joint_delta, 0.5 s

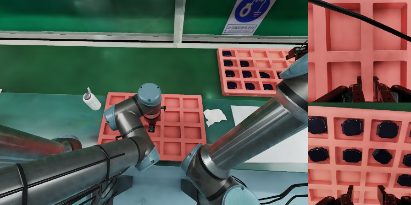R joints 42 -57 79 -124 -75 -49, 652 -681 148, 33 2 -94, -6 100 0, 46. L joints 32 -90 138 -138 -90 33, 306 25 35, 0 0 -100, 100 -1 0, 22. Camera 82 -11 752, 43 4 -90, 5 -100 -3

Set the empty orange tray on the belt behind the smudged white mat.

R495485512499505496501 L552509424567500552478
